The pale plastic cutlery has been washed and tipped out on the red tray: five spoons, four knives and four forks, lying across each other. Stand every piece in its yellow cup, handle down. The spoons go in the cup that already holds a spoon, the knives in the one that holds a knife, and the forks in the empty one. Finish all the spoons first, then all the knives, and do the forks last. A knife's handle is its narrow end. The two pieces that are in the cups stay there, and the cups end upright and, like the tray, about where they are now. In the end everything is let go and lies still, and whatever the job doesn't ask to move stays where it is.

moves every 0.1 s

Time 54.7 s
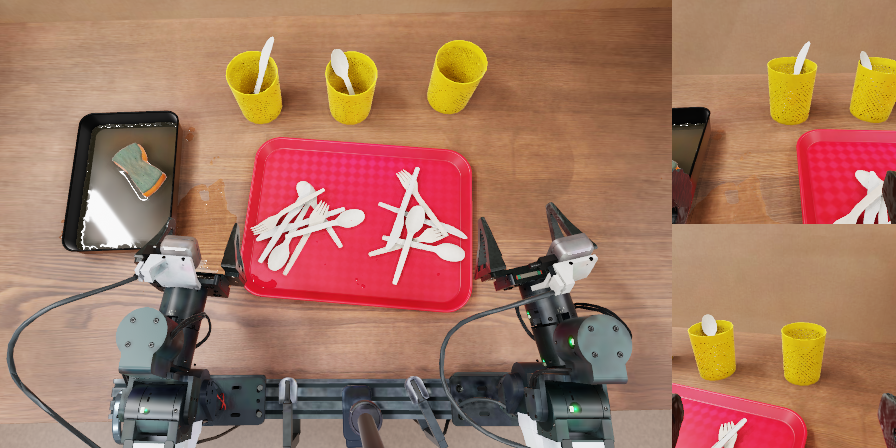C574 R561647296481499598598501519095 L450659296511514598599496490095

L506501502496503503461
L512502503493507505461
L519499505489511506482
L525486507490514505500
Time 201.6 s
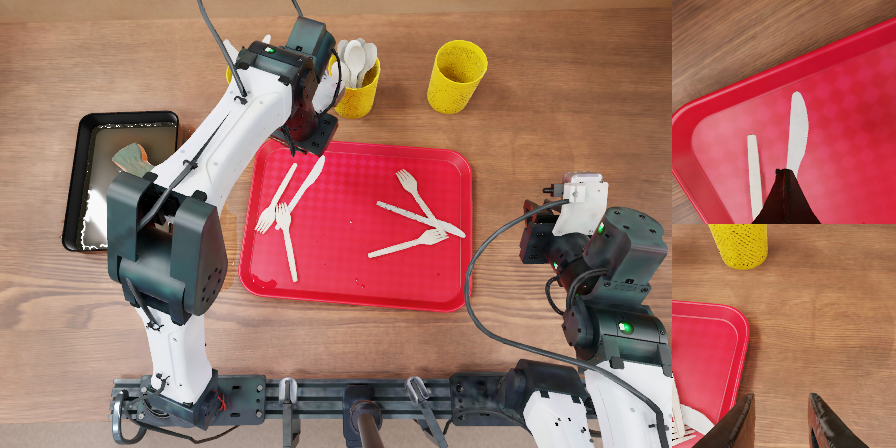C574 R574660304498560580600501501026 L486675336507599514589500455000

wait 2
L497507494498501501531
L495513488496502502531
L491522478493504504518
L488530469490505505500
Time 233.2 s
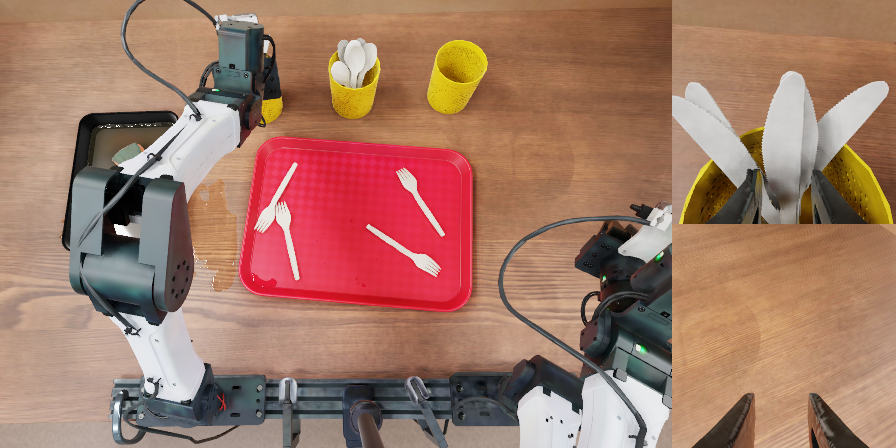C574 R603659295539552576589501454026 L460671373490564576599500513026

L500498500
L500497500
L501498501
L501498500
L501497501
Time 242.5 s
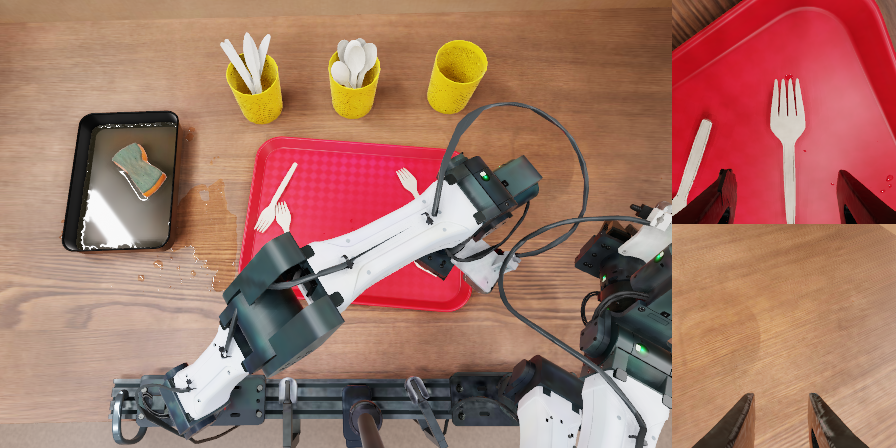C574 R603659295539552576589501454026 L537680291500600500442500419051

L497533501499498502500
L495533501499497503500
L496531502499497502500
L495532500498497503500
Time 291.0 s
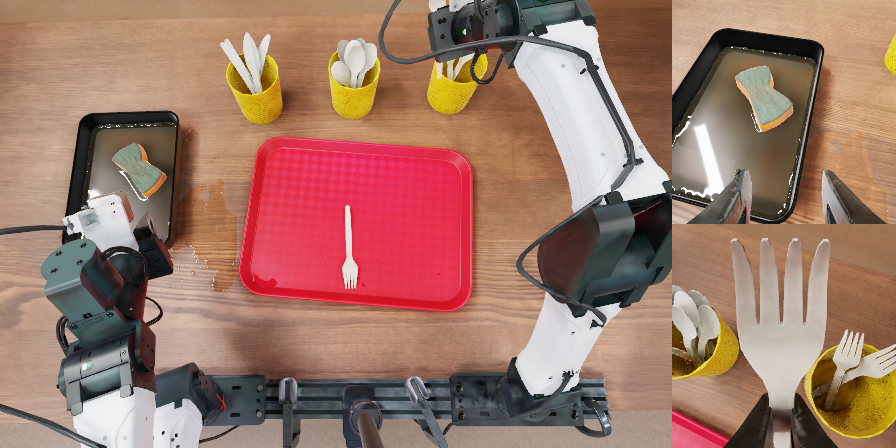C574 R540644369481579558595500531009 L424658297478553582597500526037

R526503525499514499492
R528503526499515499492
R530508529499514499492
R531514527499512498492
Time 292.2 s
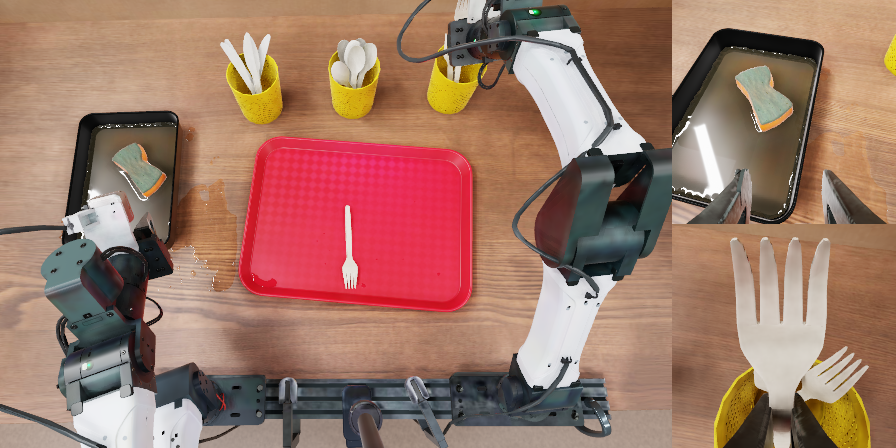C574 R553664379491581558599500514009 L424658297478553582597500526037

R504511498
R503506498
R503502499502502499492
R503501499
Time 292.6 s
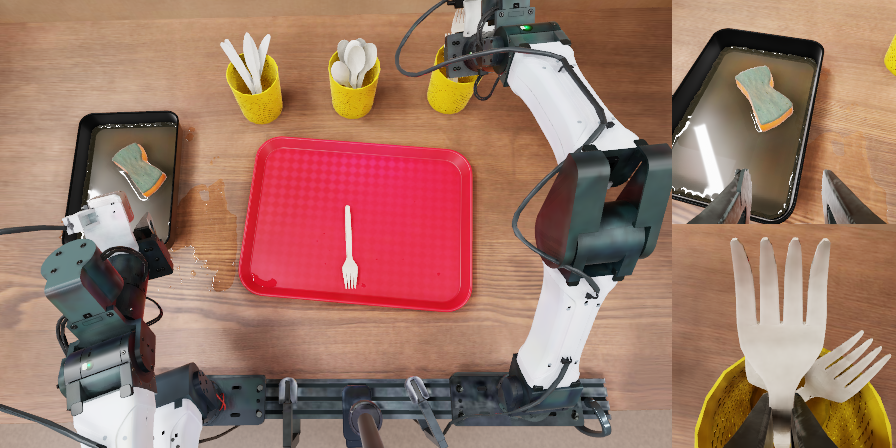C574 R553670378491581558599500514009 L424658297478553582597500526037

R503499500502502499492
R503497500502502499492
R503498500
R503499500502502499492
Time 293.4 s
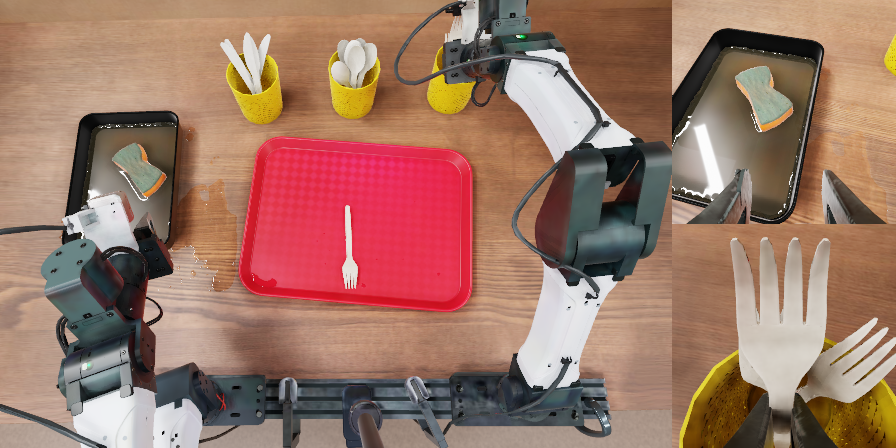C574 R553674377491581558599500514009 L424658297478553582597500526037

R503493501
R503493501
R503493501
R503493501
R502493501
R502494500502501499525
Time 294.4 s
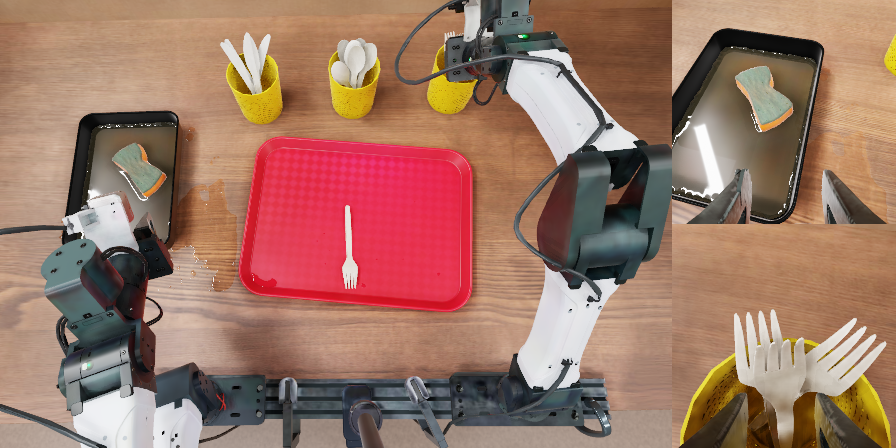C574 R554672378493580560599499513033 L424658297478553582597500526037

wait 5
R500497498
R500493496
R500486492
R501477490
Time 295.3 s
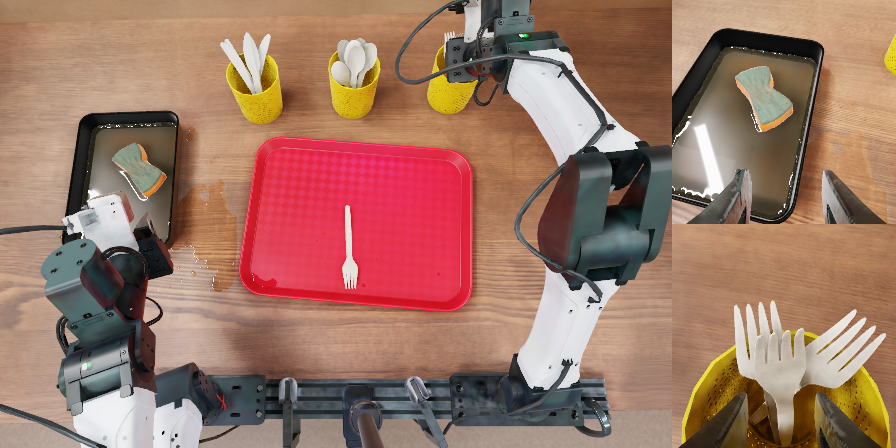C574 R554671376493581559599499513033 L424658297478553582597500526037

R500469487501499500500
R500466486501498500500
R497471484500494500513
R493477482499489500513
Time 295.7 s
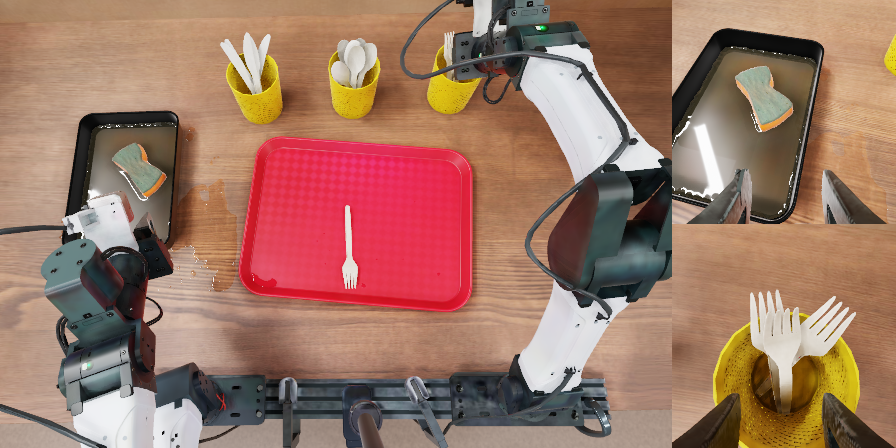C574 R554662371493581558599499514043 L424658297478553582597500526037

R489485480497483499506
R485492477495478499500
R483497476495474498500
R481497476496472498500
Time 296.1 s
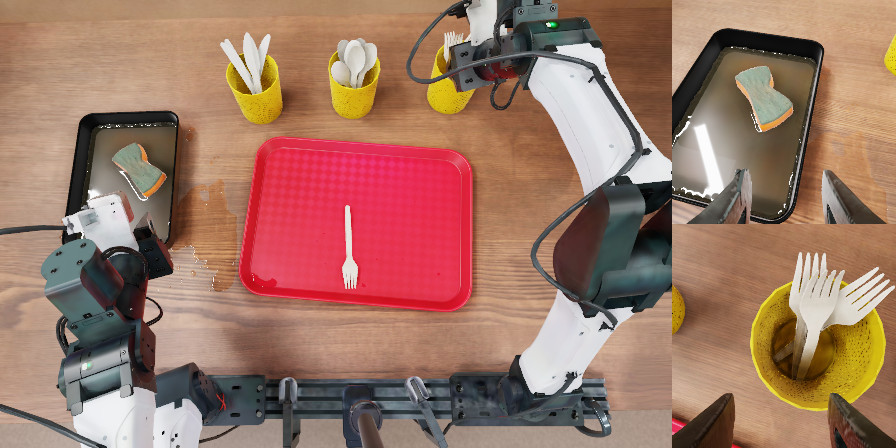C574 R551661364485586549595499531046 L424658297478553582597500526037

R480497475496471498500
R480497474496470498500
R478497474496470498500
R477496475497469498500
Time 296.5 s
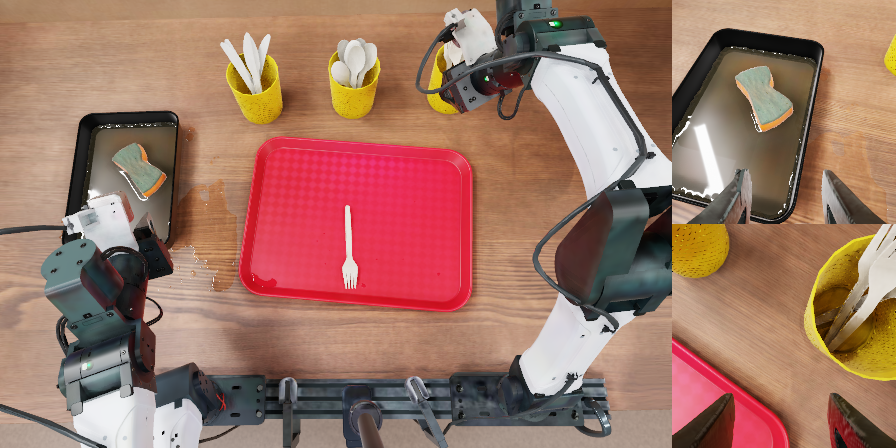C574 R548663355477590537586501551046 L424658297478553582597500526037

R477493477499469498500
R475491479500469498500
R474489480501469498500
R475490480501469498500
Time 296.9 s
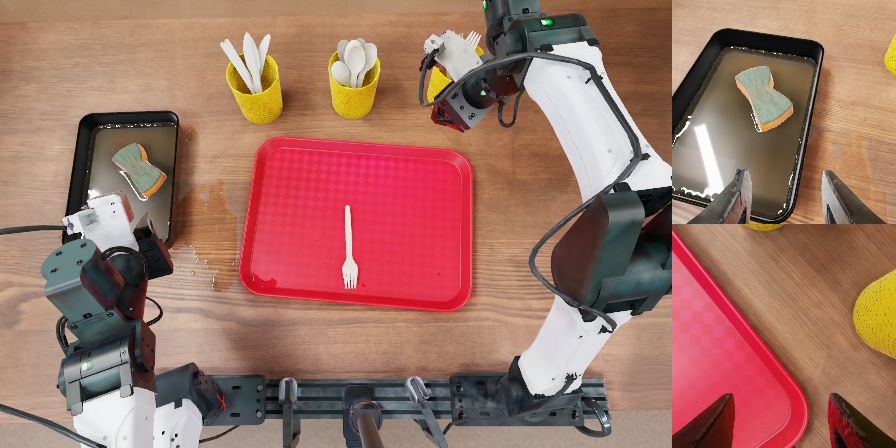C574 R543664345472594522567502574046 L424658297478553582597500526037

R476492479501469497500
R476493479501469497500
R476494479501469497500
R477495479501470497500
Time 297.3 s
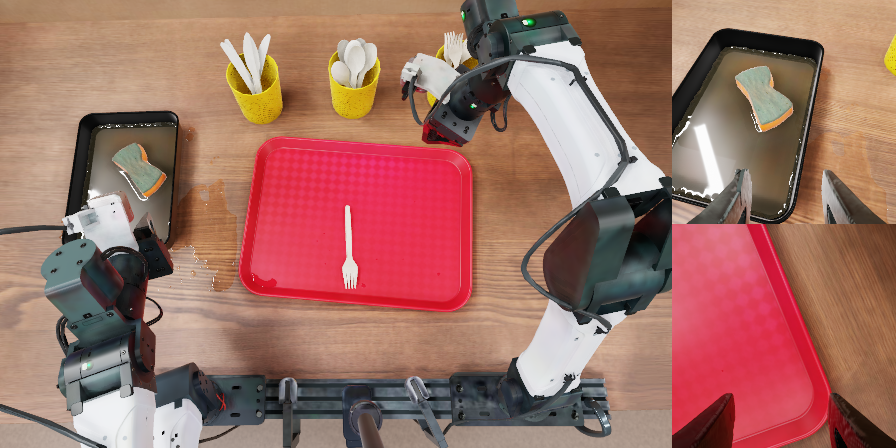C574 R537664337473596510544503590046 L424658297478553582597500526037

R478496479501470496500
R480497479502470495500
R481497479503470495500
R483497478502471494500
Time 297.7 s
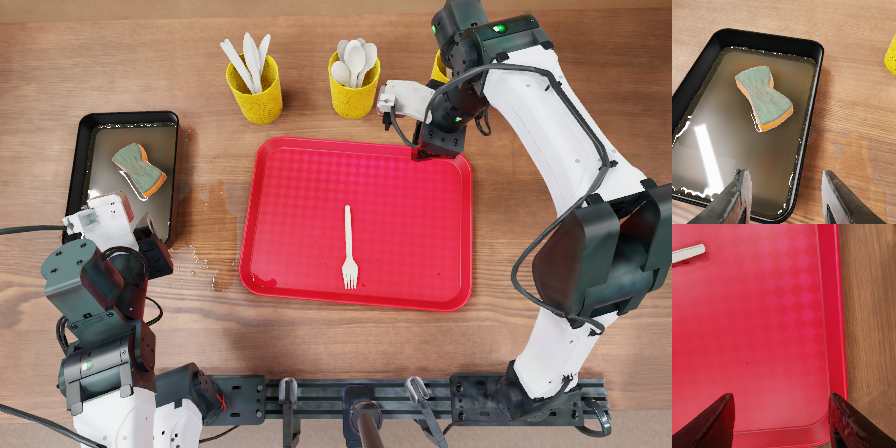C574 R531664329476597501517503598046 L424658297478553582597500526037

R484498476502471493500
R484499476502471493500
R485499474503471493500
R487501472502471493500
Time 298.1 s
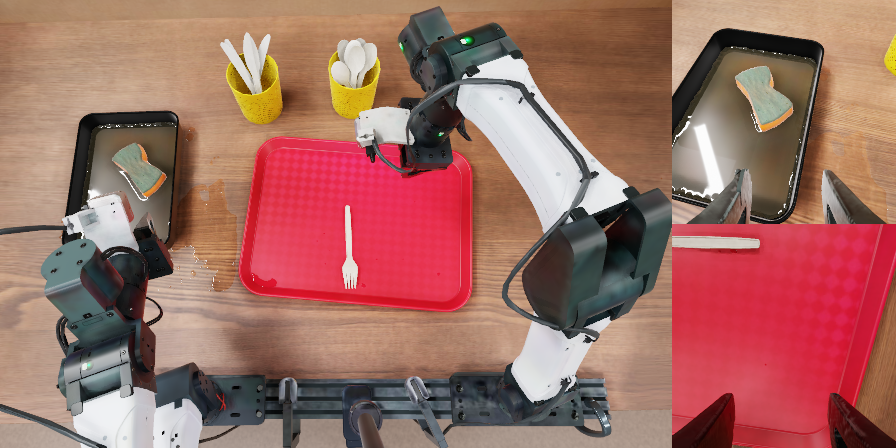C574 R526664323482598498493501600046 L424658297478553582597500526037

R488503471502471492500
R488504472502472492500
R488504472502472492500
R488503472502472492500
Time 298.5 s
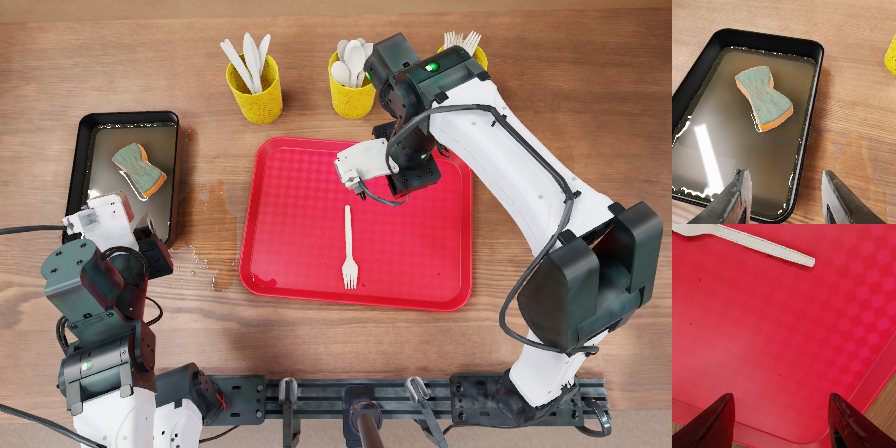C574 R520665314491600497464500593046 L424658297478553582597500526037

R489503472503472492500
R489503472503472492500
R489504473504472492500
R489504474505472493500
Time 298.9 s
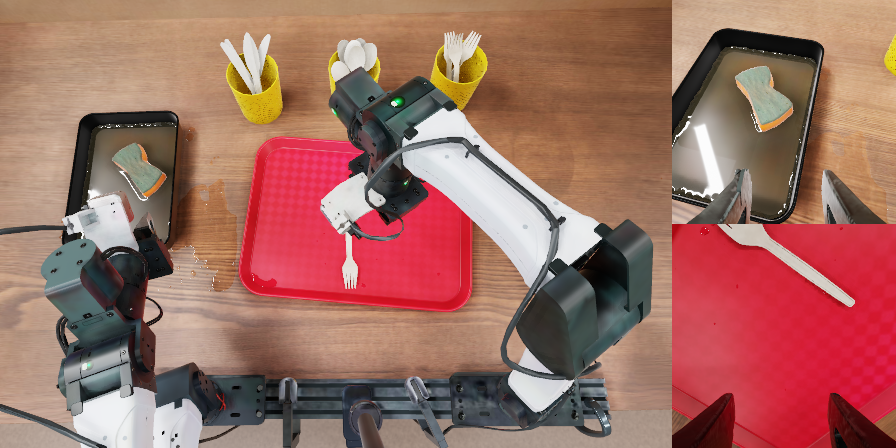C574 R516666304500600498440501580046 L424658297478553582597500526037

R489504475505472493500
R489503476506473493500
R488504476506473494500
R488504476506473494500
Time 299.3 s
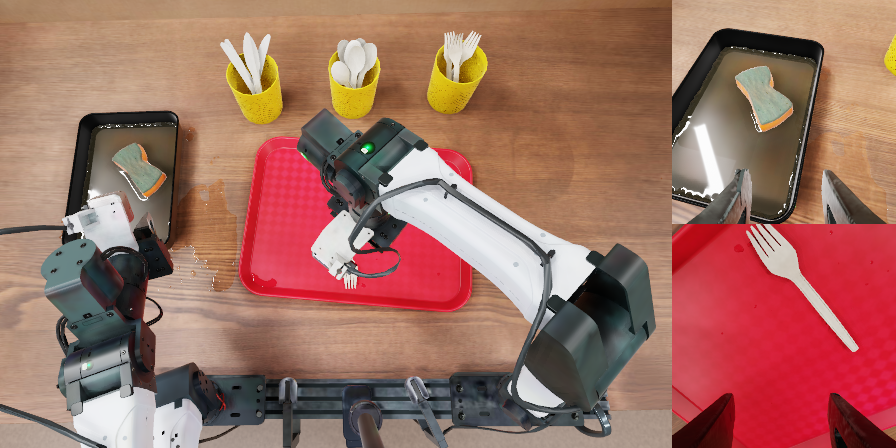C574 R511667296504600505421501561046 L424658297478553582597500526037

R489504476507473494500
R489504477507473494500
R489505478507473495500
R490506480506475495500
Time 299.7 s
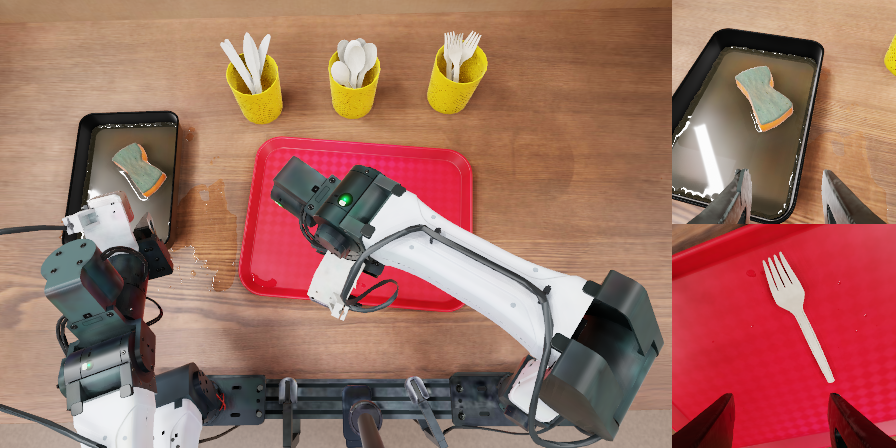C574 R506668288505599514407500538046 L424658297478553582597500526037

R495505486504482496500
R497508491503486496500
R498511494503489497500
R498512493503490497500
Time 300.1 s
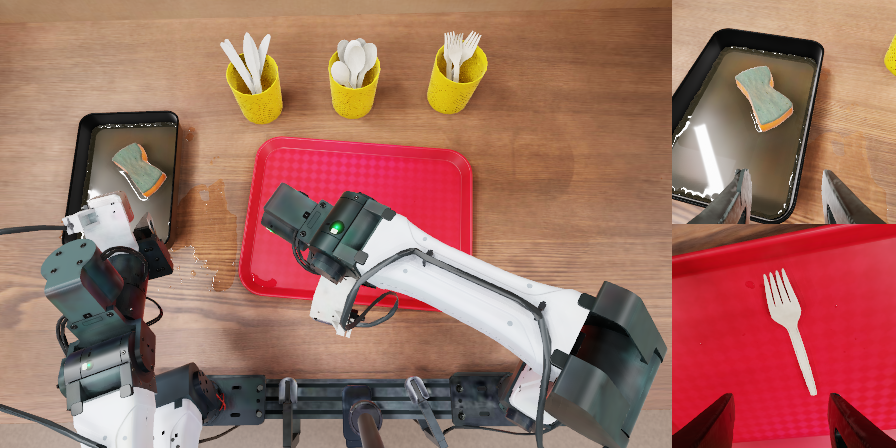C574 R504671285505598518403500526046 L424658297478553582597500526037

R500509494502492497500
R500507497501494498500
R500508499501495498500
R500510499500496498500
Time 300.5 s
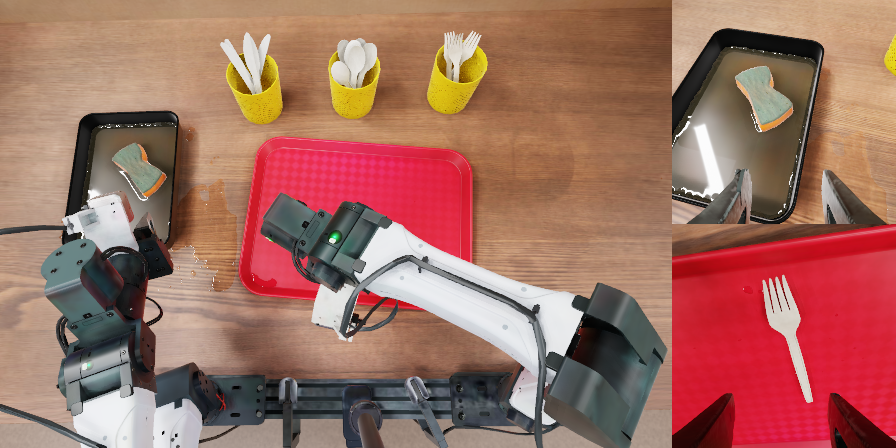C574 R504673285504598520403500523046 L424658297478553582597500526037

R501511498500496498500
R501511498500496498500
R502509497499496497500
R501506498499497497500
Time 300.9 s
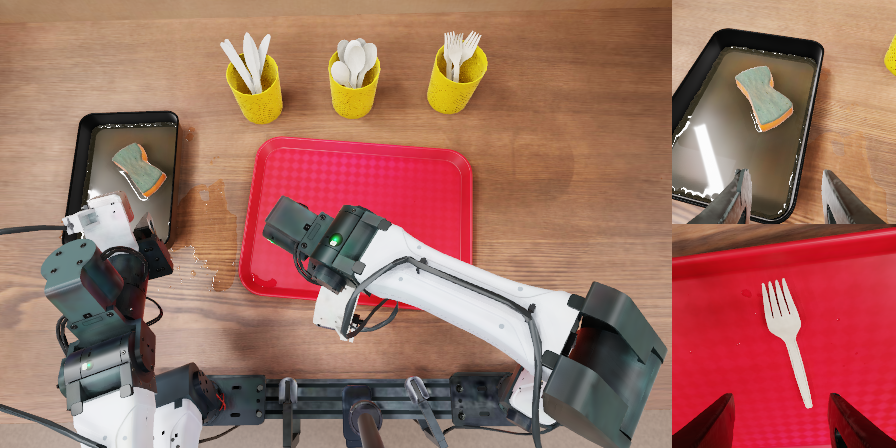C574 R504675285504598520402500522046 L424658297478553582597500526037

R501504498499497498500
R501504498499497498500
R501505498499497498500
R501504498499497498500
R501504498499498498500
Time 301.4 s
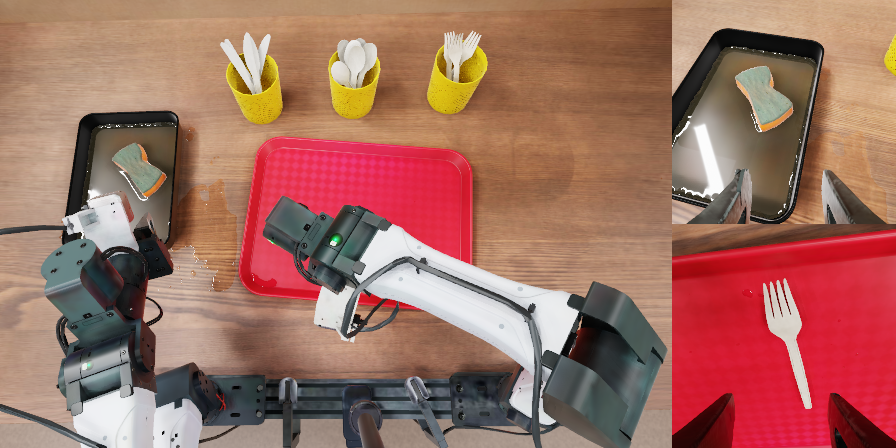C574 R504675285504598520402500520046 L424658297478553582597500526037

R500504498
R500504498
R500504498
R501504499
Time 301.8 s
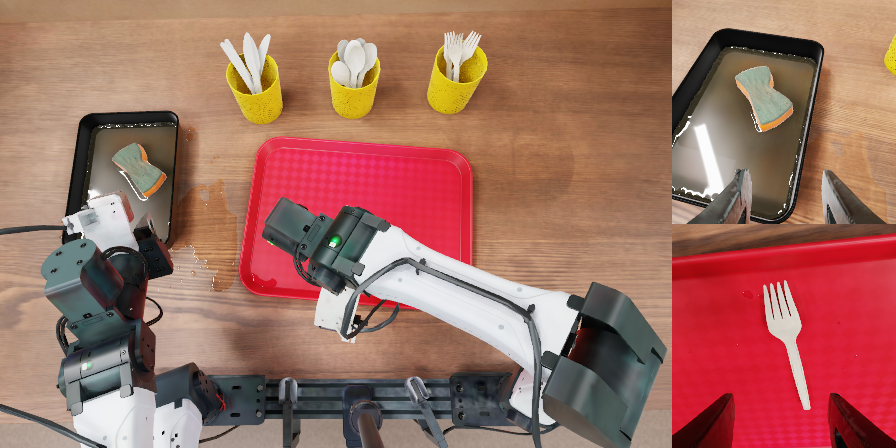C574 R504675284504598520402500519046 L424658297478553582597500526037

R501503499
R501503500
R500502500
hold
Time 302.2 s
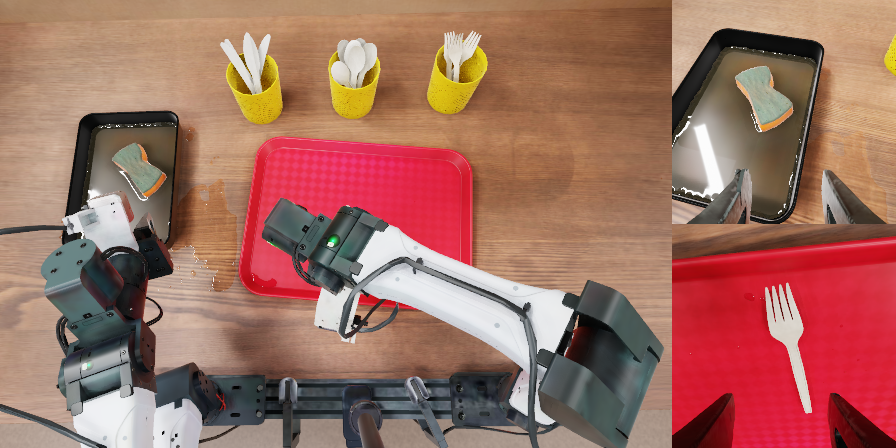C574 R504676284505598519402501519046 L424658297478553582597500526037

hold
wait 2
R500507502504497499500
R500514503507495499500
R501522504510493498500
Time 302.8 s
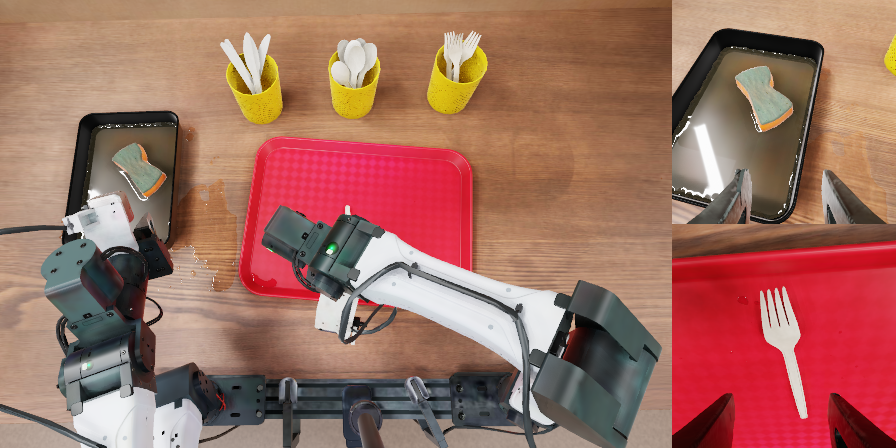C574 R503679284504597524401500516046 L424658297478553582597500526037

R503525506512492497500
R504525507511492497500
R505525507510493497500
R505522506507496497500
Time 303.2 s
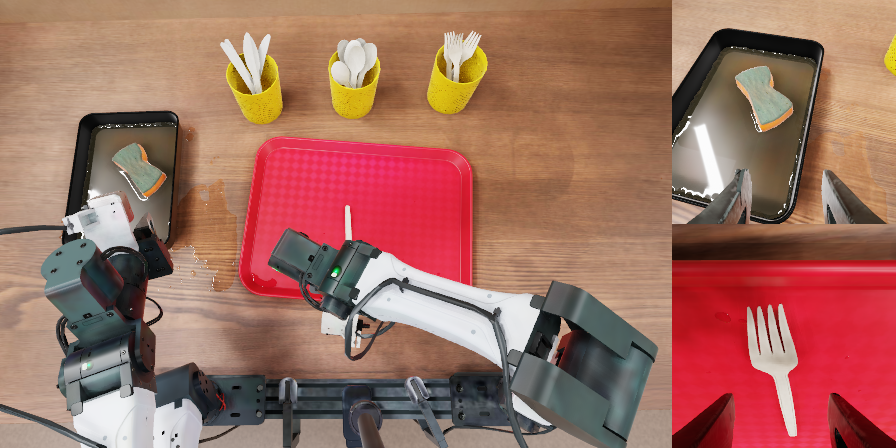C574 R503689286502594534400499509046 L424658297478553582597500526037

R505520504504497497500
R504515504502499498500
R502512504
R502509504
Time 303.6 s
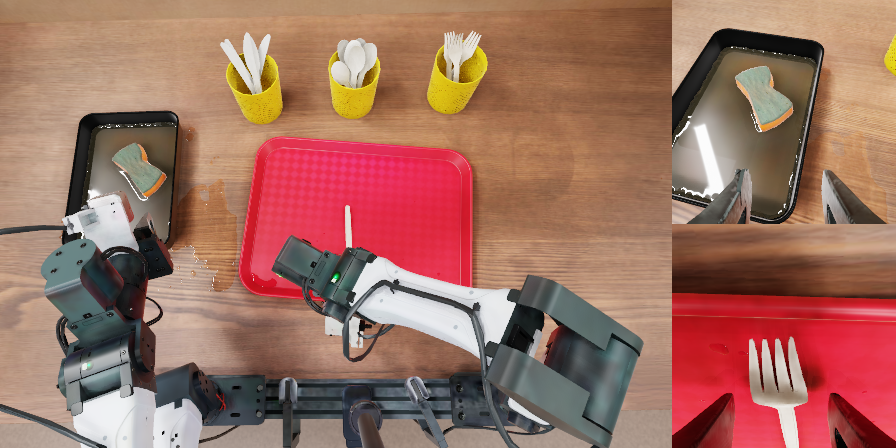C574 R504694286503593536400501507046 L424658297478553582597500526037

R502508504
R502505503
R502503503
R502501503
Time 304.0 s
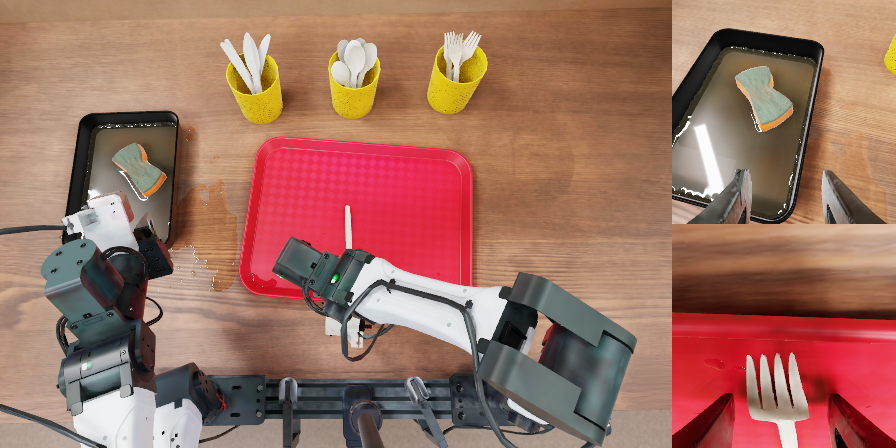C574 R504696286503593536400501506046 L424658297478553582597500526037

R502501503
R501501503
R501500503
R501500502
R501500502
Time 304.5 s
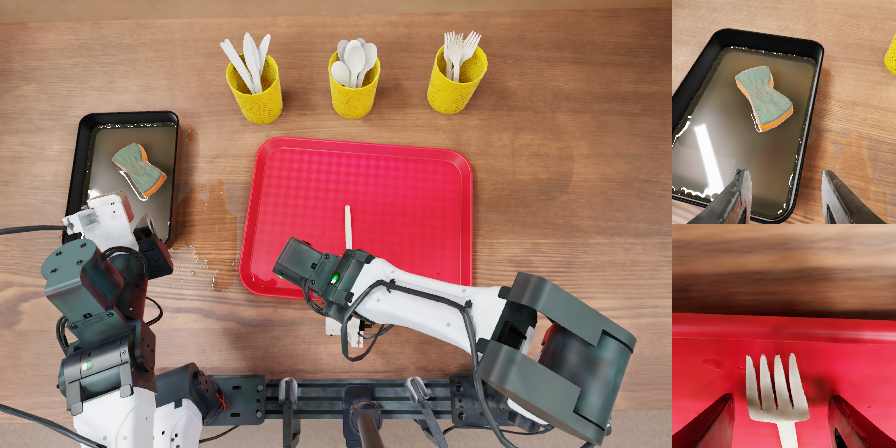C574 R504696287503593536400501506046 L424658297478553582597500526037

hold
hold
R501500501500500500460
R501500501500500500460
R500500500500500500476
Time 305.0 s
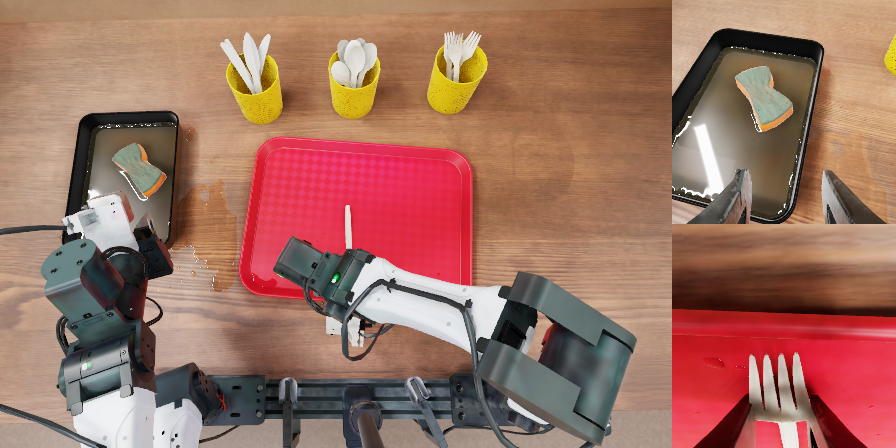C574 R504696287503593537400501506025 L424658297478553582597500526037

R500500500500500500476
R500500500500500500476
R497496502
R494491505500501500490
R492482508498504500490
R489472511497507502490
R491464510495511505490
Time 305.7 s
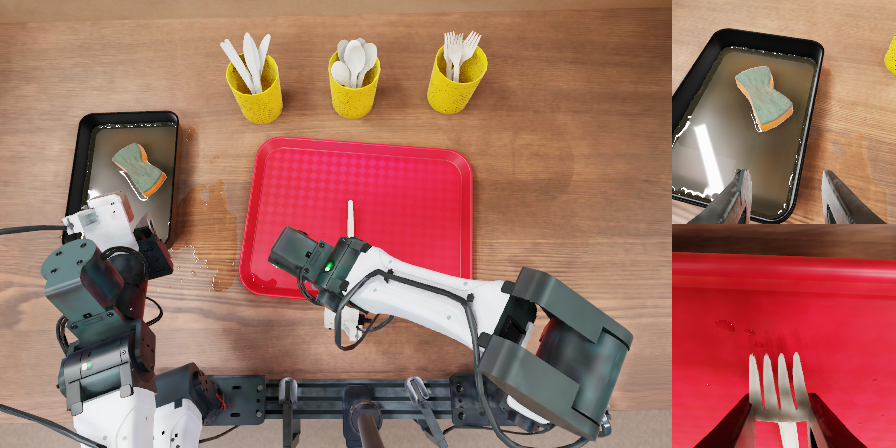C574 R505691289509594534401506510025 L424658297478553582597500526037

R495462507491515506490
R498465503490515508490
R495467502492514510490
R493476498494510509490
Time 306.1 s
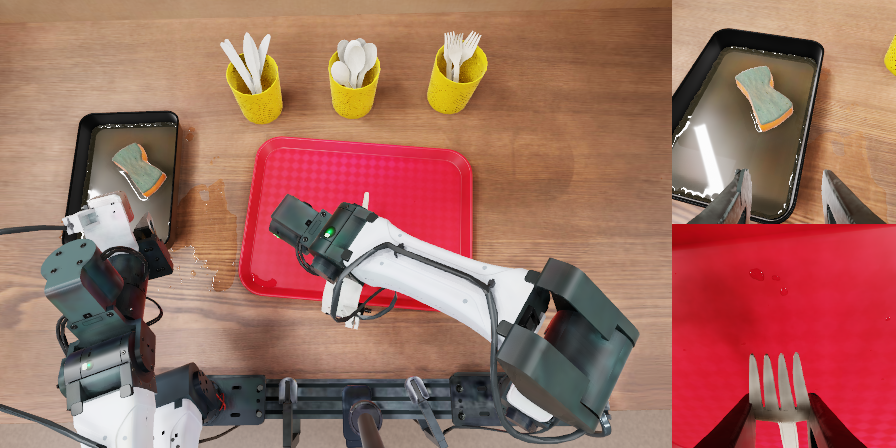C574 R508684290513596523403508523025 L424658297478553582597500526037

R490480498497506509490
R489484499499504508490
R490484499500503507490
R490484500501502507490
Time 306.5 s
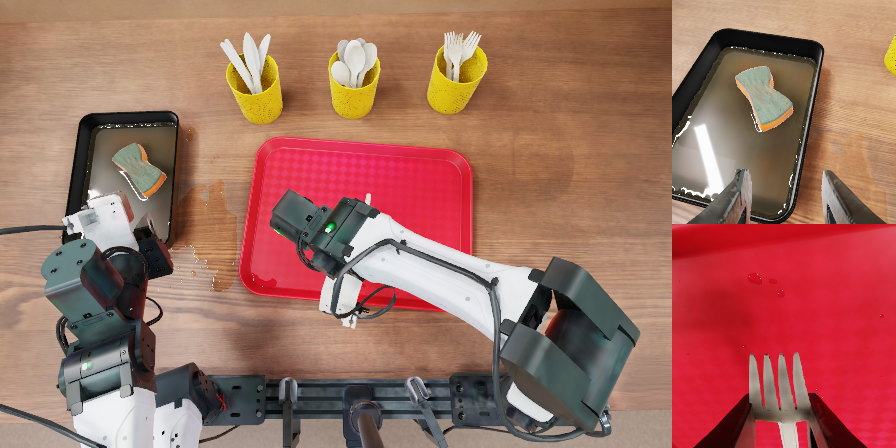C574 R508683290512597521403507525025 L424658297478553582597500526037

R490484500501502507490
R492486501501501506490
R495490500501501504490
R498496499
